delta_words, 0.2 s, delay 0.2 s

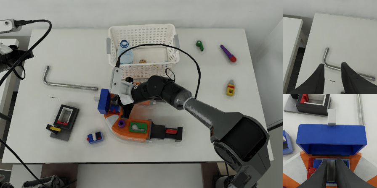R -83 744 279, -65 75 8, 12 0 99, 10. L -358 552 352, -12 75 65, 98 0 18, 21. Camera 856, 1 92 39, 100 -1 0

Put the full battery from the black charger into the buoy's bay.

R down 11 near 1 tipaway 0 close 10 L open 1
